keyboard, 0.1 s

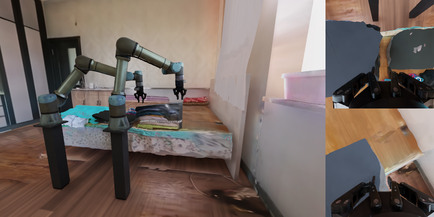R 163 143 1278, 7 99 10, 79 0 -62, 43. L -236 198 1456, 3 99 13, -96 0 28, 45. Camera 438, 0 18 98, 100 0 0

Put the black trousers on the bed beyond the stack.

R> f1 L> f1 x1
